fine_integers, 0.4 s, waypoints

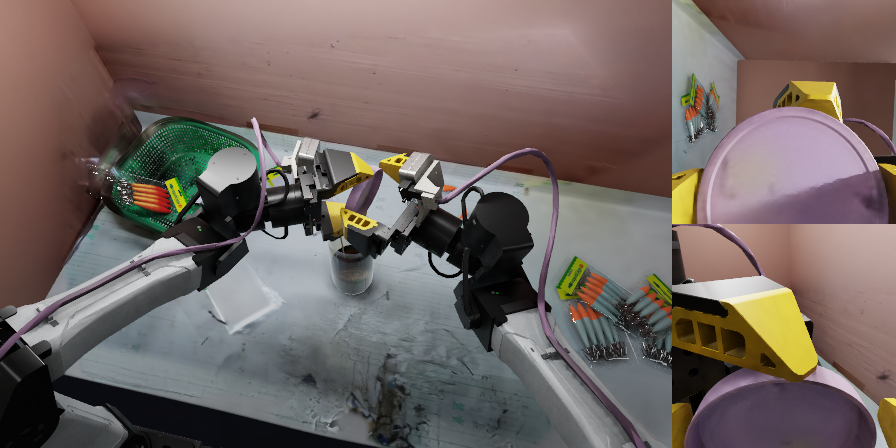R 389 -5 319, 41 91 0, 91 -41 0, 94. L 391 4 305, 41 -91 -5, 6 -2 100, 88. Camera 59 -28 799, 49 10 -87, 20 -98 0
38862,-489,31941,-15093,-9804,-15152,9418,39132,413,30511,15803,3748,2937,8753

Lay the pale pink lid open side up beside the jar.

38991,-404,30739,-15349,-9799,-14891,9438,39127,412,30490,15810,3753,2928,4629
